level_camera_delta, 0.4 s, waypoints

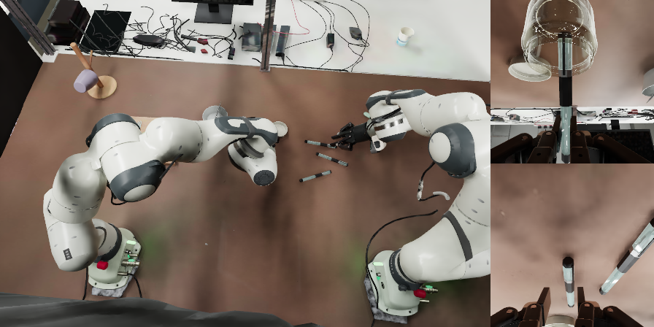R 410 1124 644, -63 76 14, -22 0 -98, 33. L 82 1034 642, 5 55 83, -100 -2 7, 12. Camera 1168, 1 90 43, 100 -1 0

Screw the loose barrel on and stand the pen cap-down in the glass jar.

R500500500500500500499 L501515501501500500488
